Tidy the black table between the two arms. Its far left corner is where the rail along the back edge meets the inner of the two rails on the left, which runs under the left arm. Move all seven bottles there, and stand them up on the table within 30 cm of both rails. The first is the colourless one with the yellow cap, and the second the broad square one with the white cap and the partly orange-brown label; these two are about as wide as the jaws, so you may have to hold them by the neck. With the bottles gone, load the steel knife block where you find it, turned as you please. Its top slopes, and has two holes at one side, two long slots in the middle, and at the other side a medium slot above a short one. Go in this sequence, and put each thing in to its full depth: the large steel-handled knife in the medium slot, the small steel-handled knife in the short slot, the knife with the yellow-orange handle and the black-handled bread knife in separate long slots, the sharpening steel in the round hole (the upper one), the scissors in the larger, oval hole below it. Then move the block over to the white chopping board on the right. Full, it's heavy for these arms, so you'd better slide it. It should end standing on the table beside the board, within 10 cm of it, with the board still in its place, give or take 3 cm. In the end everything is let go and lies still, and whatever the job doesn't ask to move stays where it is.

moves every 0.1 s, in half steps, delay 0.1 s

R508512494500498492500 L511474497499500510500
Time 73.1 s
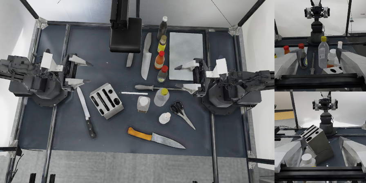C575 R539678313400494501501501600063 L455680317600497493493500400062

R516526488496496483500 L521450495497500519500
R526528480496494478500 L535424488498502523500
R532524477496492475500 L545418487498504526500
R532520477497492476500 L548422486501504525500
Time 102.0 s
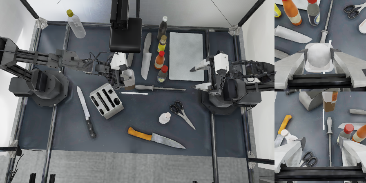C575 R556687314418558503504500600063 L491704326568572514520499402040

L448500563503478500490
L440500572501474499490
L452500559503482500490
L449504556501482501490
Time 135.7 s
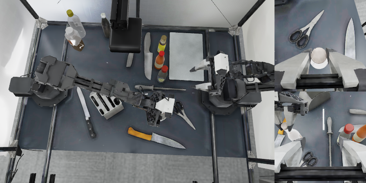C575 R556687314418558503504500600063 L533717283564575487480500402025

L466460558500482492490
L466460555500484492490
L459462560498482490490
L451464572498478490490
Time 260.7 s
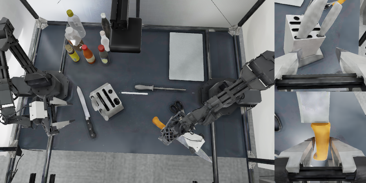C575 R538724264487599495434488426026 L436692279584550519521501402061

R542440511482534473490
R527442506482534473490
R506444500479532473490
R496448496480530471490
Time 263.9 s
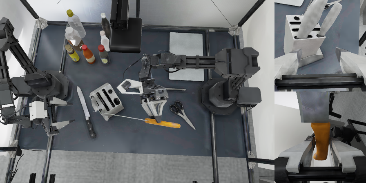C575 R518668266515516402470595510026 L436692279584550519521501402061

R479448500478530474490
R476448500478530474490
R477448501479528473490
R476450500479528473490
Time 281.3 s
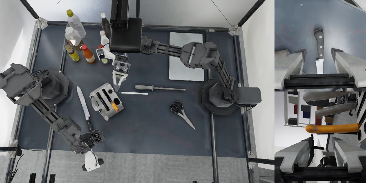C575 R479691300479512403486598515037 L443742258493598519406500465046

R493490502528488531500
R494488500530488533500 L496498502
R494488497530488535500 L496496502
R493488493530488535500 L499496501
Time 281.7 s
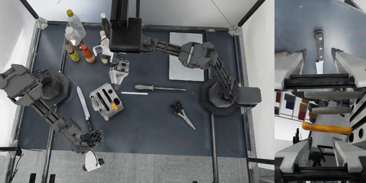C575 R478690302482527405465588532037 L443743257493598519406500465046

R494488492530486533500 L500494500
R492486490530486533500 L501492499
R492486490530486533500 L501492499
R492488490530488533500 L500494500
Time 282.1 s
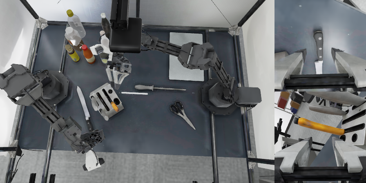C575 R477690303483539410449575542037 L443743257492598518407499464046

R492488490528488534500 L501496499
R492484490530488535500
R494476492530490538506
R495468490530490538506
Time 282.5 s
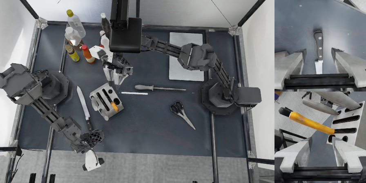C575 R476691305481553417431553550038 L443742257492598518407499465046

R497466489529492540510
R497470489530492538508
R498472490529492537512
R499476489529492537508
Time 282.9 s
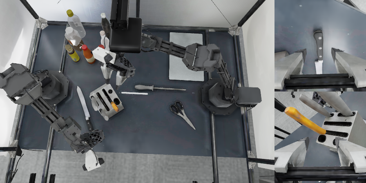C575 R475689305473563427419527553051 L443742257492598518407499464046

R501478490524494533509
R501476487521496530506
R501480487512498519500
R501482487505500510500
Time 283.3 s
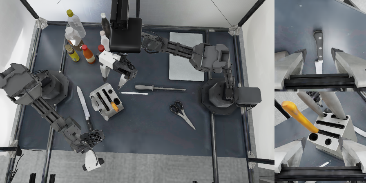C575 R474688306465567435414506552061 L443742257492598518407499464046

R502484486
R504484487
R502484486
R504484484
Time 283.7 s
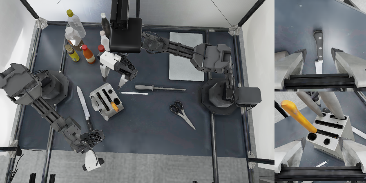C575 R474688306463568437414502552062 L443742257492598518407499465046

R504486487
R502492491
R500496497
hold
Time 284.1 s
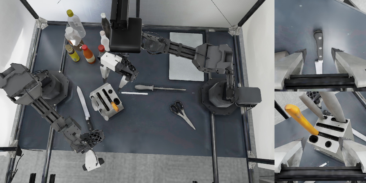C575 R475686304463567436414501551062 L443742257492598518407499465046

hold
L499516504
L496532510501498501500
L494548516
L491558522
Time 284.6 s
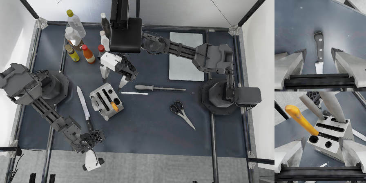C575 R475686304463567436414501551062 L443744257493598516407500465046

L491558522504496504500
L492552517504496504500
L492548515506498503500
L491540513
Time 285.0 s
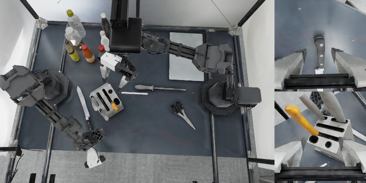C575 R474686304463567436414501551062 L443750259493599516407499464046

L491536510
L491534510504498504500
L491536510504498504500
L491536510504500504500
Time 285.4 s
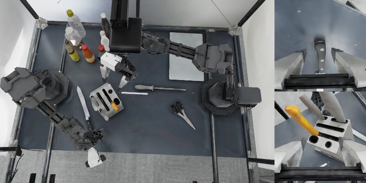C575 R474686304463567436414501551062 L443754259494599516407500463046

L489532509504500504500
L489526512504500504500
L489520512504498504500
L491518513504498504500
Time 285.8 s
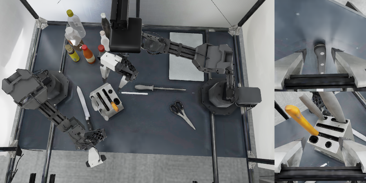C575 R474686304463567436414501551062 L443756259494599515407500464046

L492516512504498504500
L491516510504498504500
L492512509
L496508507
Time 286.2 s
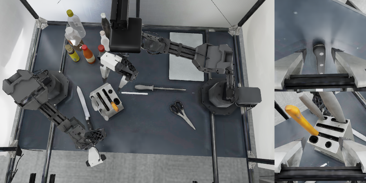C575 R474686304463567436414501551062 L442757260493598517407499463046

L499504504
L499502499501500501460
L501500499500500500460
L501500499500500500469
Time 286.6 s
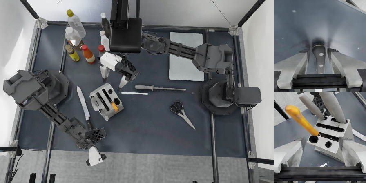C575 R474686304462567436414501551062 L442758260492598517407499463027

L501500499500500500478
L501498499500500500478
L500500497500500500478
L501500499
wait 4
L501476499500502497490
L503452497
L517416491497496486490
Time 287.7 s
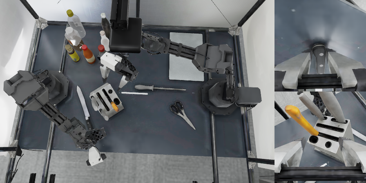C575 R474686304462567436414501551062 L441758261491598519407499463023

L532392483493490472490
L543378477491486462490
L548374474492484458490
L550372472492482455490
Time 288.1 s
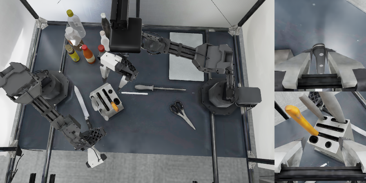C575 R474686304462567436414501551062 L446745260501598518411508456023

L551370474491482454490
L551368474492482452490
L553368475492482452490
L551372476492482455490
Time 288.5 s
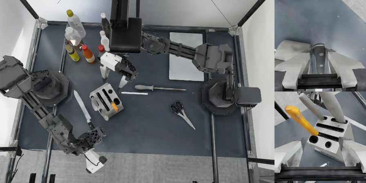C575 R474686304462567436414501551062 L456724256526595517424531443023

L551372476491482454490
L547376478488480454490
L544380481488478454490
L543386480487478455490
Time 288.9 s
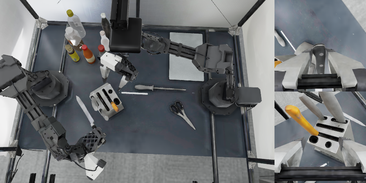C575 R474686304462567436414501551062 L464707252546587519442546432023

L543392482487478455490
L542404484485478457490
L540416483485478457490
L537420483484476458490
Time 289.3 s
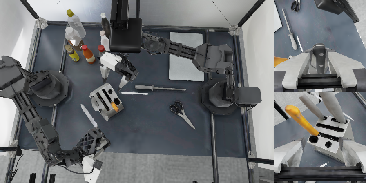C575 R474686304462567436414501551062 L472692250562575521466551421023

L537422483485476460490
L537422483485476460490
L536420484485476460490
L535416488487476458490
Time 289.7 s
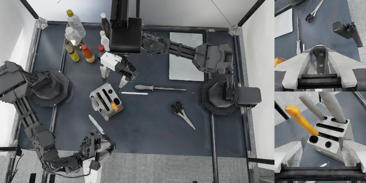C575 R474686304462567436414501551062 L479682247574562526491548413023

L534416490487476458490
L530408500487474458490
L524402506487474458490
L519394520490474458490
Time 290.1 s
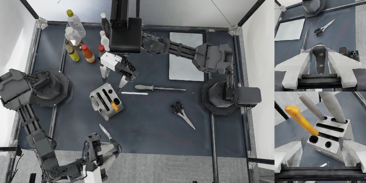C575 R474686304462567436414501551062 L485670246581548535515540410023

L515388528490472458490
L512382538491470457490
L509380546492470458490
L506394546493472464490
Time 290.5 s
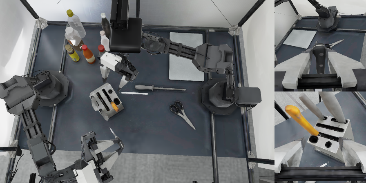C575 R474686304462567436414501551062 L488657249583534545535531412023

L505408548493476466490
L500444538496484478490
L497470530497490486490
L495488520500496492490
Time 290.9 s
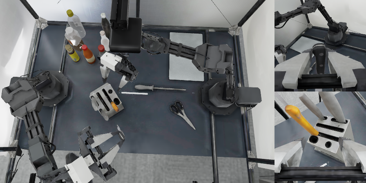C575 R474686304462567436414501551062 L489644255581522555551520417023

L492494520501498493490
L488486525501498493490
L490474526498498493490
L491470522498498493490
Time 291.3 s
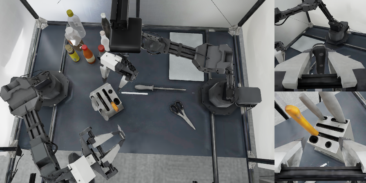C575 R474686304462567436414501551062 L489648255580521556552520417023

L491466522498498493490
L491468519498500493490
L492466520498498493490
L491466519498500493490
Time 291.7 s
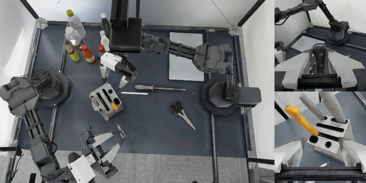C575 R474686304462567436414501551062 L489648256580521556553520417023

L494472516498500493490
L496482513
L500494503
hold
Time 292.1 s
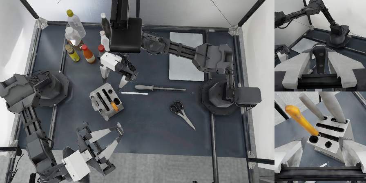C575 R474686304462567436414501551062 L488644258581519556553518417023

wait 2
L500498500503500506490
L496496502506498511490
L493494502508498512490
L497500500510498512490
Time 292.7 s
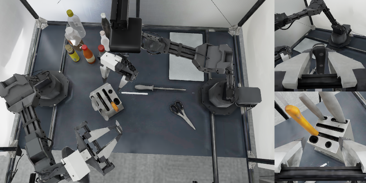C575 R474686304462567436414501551062 L487642259580520557553521418023

L500506494513500512490
L503508494515500513490
L503508494516500512490
L503508494515500511490
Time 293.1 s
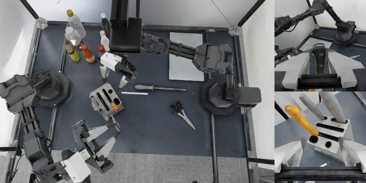C575 R474686304462567436414501551062 L486641260578521559552530420023

L501510496515500511490
L500514497513500509490
L500520497510500507490
L500524497510500507490
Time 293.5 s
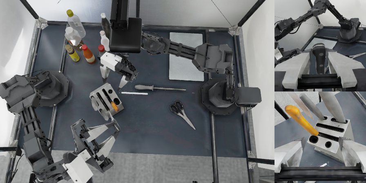C575 R474686304462567436414501551062 L486641261577520560551538422023

L497520500506500505490
L497508503
L497502503
hold
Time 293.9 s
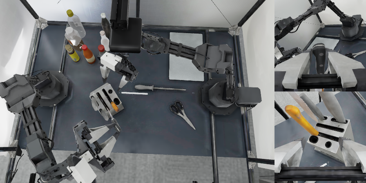C575 R474686304462567436414501551062 L486644261577520561550542424023

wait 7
L500502500
L500502503497502500490
L499506504
L497510506
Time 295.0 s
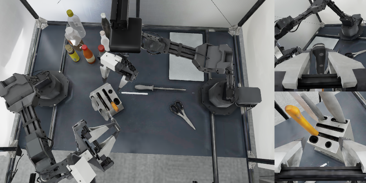C575 R474686304462567436414501551062 L485644261577521561549542423023

L496512504
L497514503
L497514506
L500510503
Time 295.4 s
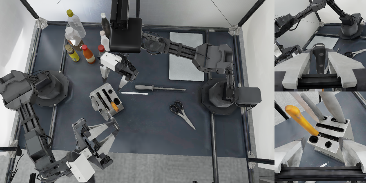C575 R474686304462567436414501551062 L484646262577521560549541423023

L499512501
L499514504
L499516504
L497514506
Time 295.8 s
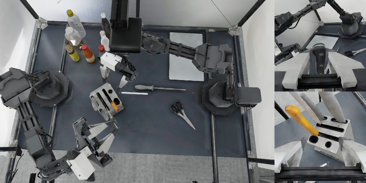C575 R474686304462567436414501551062 L484648263577521560549541423023

L499512501
L500506500
L503504497
hold
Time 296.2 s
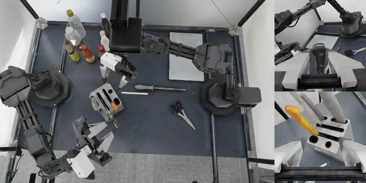C575 R474686304462567436414501551062 L484650264577521560549541423023

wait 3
L497514506
L495526509
L489546517
L484560526
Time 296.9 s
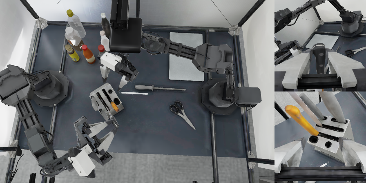C575 R474686304462567436414501551062 L483653265577521560549541423023

L483572531
L480576531
L487552520
L487552520
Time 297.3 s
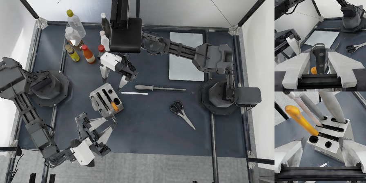C575 R474686304462567436414501551062 L480664270577521560549540423023

L484562523503498500490
L488548519
L488548519
L487550520
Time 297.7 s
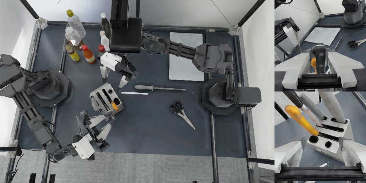C575 R474686304462567436414501551062 L478673273577520560549541423023

L488544519
L491542516
L492536515
L493528510
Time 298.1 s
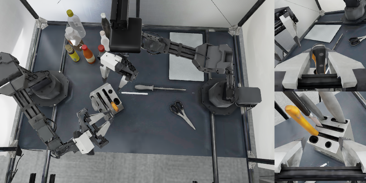C575 R474686304462567436414501551062 L476680276577520560549541423023

L495524509
L495522509
L495522509
L496516507
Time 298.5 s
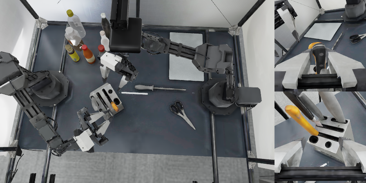C575 R474686304462567436414501551062 L475684277577520560549541423023

L496516507
L496522507502498504490
L495528509502496507490
L496528507503496508490
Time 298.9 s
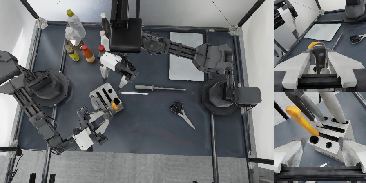C575 R474686304462567436414501551062 L475684278578519559549540423023

L496526507503496508490
L496526504503496508490
L496526504503496508490
L496526504502494507490
L496526504502496507490
L496526504503496508490
L497526506503496508490
L496526504502496507490
R506512505503506494500 L497524503502496507490
R513522512505514488500 L497520503502496507490
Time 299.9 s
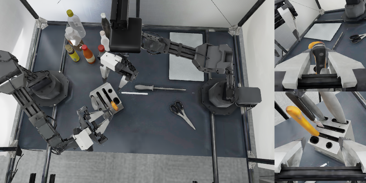C575 R474686304462567436414501552062 L475684278578520560549541423023

R524536522509524481494 L497522503502496507514
R531542525513528477493 L499522504502494507512
R537552528516532474492 L499522504502494507510
R540558528517532472500 L499520504503496506500
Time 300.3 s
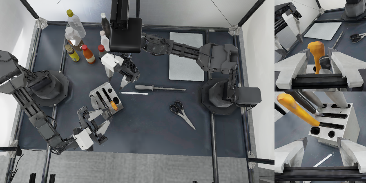C575 R478693308463575445423508564055 L474685278578520560549541423033

R542560525516532474500 L482512487503496506500
R545564522516532474500 L465502470503496506500
R545568522517530475500 L451490458499498507500
R545570522517530475500 L445478447495504506500
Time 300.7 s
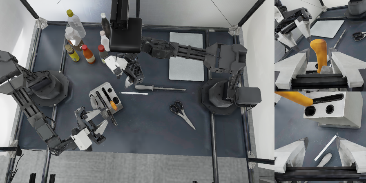C575 R485704314466585460441514579052 L471684278575522562550542425034

R532548513512520484500 L461480459497506503500
R533550511512518484500 L471468490486508506500
R536558517513524480500 L479454514475510512500
R530546511512518484500 L487458518478508510500
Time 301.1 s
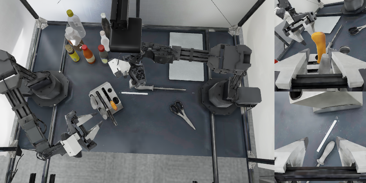C575 R491714318472591471456515589052 L464681274576528559546540421034

R533550514513518482500 L483464528476508511500
R539558517515522481500 L473466538471510514500
R532548513512518484500 L477474531476508511500
R529544513512518484500 L471486538478506512500
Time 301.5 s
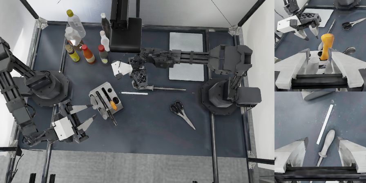C575 R496722320478595479469513594052 L461674279576541550540530414034

R532548513512520481500 L460494544477508517500
R530548511512516481500 L461494543478506515500
R526544510512516478500 L461502546478508515507
R524544509512518475500 L458508549480510517507
